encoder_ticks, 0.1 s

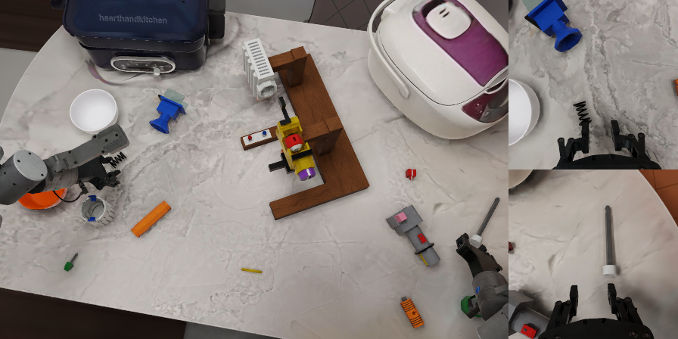R joints -65 70 36 -127 106 11 -44, 365 -413 70, 64 -17 -75, -41 -90 -15, 38. L joints -45 88 60 -105 -40 36 -36, 407 392 85, 41 -21 -89, -73 -66 -19, 28. Camera 178 29 949, 30 5 -95, 16 -99 0
1312,2841,2462,601,3259,2173,1548,38,1533,3046,2728,857,1587,2459,1634,28

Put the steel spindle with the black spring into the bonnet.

1323,2905,2429,615,3250,2139,1456,37,1464,2913,2712,987,1650,2668,1524,28
